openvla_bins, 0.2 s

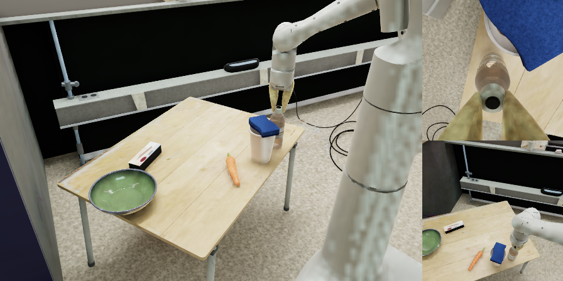R 249 -113 1314, 0 84 54, -96 -14 22, 29. Camera 775, 0 -84 -54

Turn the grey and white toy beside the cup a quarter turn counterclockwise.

128 128 128 128 111 118 0
